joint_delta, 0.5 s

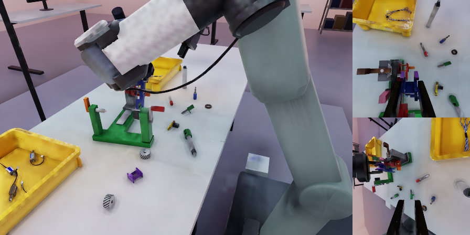R joints -56 -108 75 -119 -144 21 -103, 291 -271 207, 25 56 -79, 0 -82 -58, 17. L joints -72 36 -55 -92 67 62 106, 374 -62 165, 8 -51 -86, -98 -17 2, 28. Camera -87 676 538, 33 -77 -54, -92 -39 -1

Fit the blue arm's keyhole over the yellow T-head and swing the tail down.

R500500500500500500500499 L496499502512507500510472
